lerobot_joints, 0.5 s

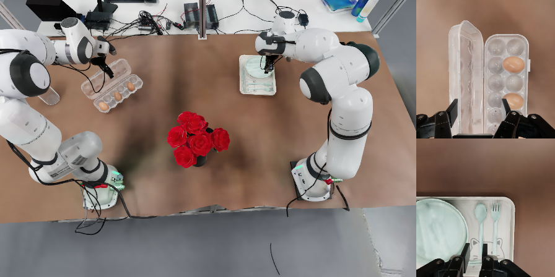R joints 63 26 -48 -117 25 131 95, 567 -355 137, 0 0 -100, -100 9 0, 23. L joints 34 8 -34 -131 5 143 44, 553 529 160, 10 -4 -99, -72 -69 -4, 66. Camera -301 24 1160, 40 -3 -91, -4 -100 1
{"right_j1.pos": 62.5, "right_j2.pos": 25.6, "right_j3.pos": -48.3, "right_j4.pos": -116.7, "right_j5.pos": 24.9, "right_j6.pos": 131.5, "right_j7.pos": 95.3, "right_grip.pos": 26, "left_j1.pos": 33.8, "left_j2.pos": 8.3, "left_j3.pos": -33.9, "left_j4.pos": -131.1, "left_j5.pos": 5.1, "left_j6.pos": 143.2, "left_j7.pos": 43.6, "left_grip.pos": 75}

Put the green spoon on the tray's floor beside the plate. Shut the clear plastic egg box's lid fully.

{"right_j1.pos": 62.5, "right_j2.pos": 25.8, "right_j3.pos": -48.3, "right_j4.pos": -116.6, "right_j5.pos": 24.9, "right_j6.pos": 131.5, "right_j7.pos": 95.3, "right_grip.pos": 26, "left_j1.pos": 26.5, "left_j2.pos": -0.5, "left_j3.pos": -38.8, "left_j4.pos": -145.7, "left_j5.pos": 55.0, "left_j6.pos": 146.9, "left_j7.pos": -13.2, "left_grip.pos": 75}
